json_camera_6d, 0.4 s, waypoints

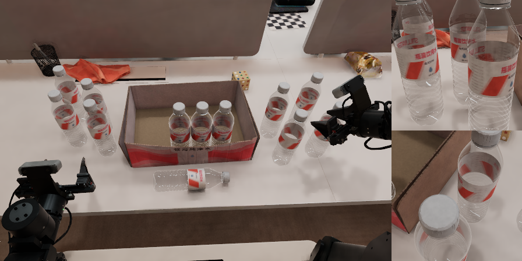R 312 -30 639, -49 -15 86, 81 -45 38, 56. L -326 84 652, -9 -72 69, 100 -6 6, 87. Camera 714, 1 -64 -77
{"right": {"position": [0.312, -0.030, 0.639], "rotation": [-0.327, -0.881, -0.341, 0.809, -0.447, 0.382], "gripper": 0.056}, "left": {"position": [-0.326, 0.084, 0.652], "rotation": [0.005, -0.694, -0.720, 0.996, -0.058, 0.063], "gripper": 0.087}}

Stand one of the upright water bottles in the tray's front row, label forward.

{"right": {"position": [0.300, -0.031, 0.656], "rotation": [-0.322, -0.884, -0.340, 0.807, -0.444, 0.389], "gripper": 0.055}, "left": {"position": [-0.326, 0.084, 0.652], "rotation": [0.005, -0.694, -0.720, 0.996, -0.058, 0.063], "gripper": 0.087}}
